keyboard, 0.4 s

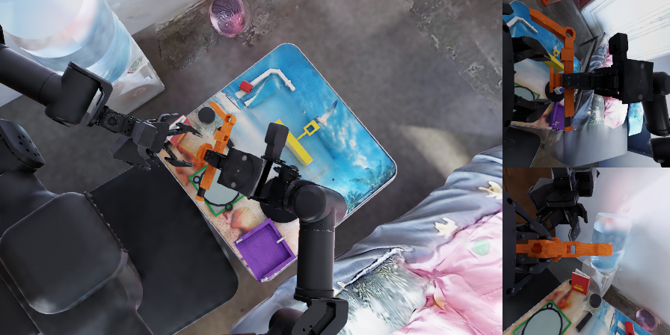R -93 1160 164, -77 51 38, 53 85 -6, 28. L -141 1163 184, 84 48 -25, -36 16 -92, 67. Camera 1497, 0 99 12, 100 0 0

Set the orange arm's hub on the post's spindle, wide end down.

R> x28 L> a6 r4 w2
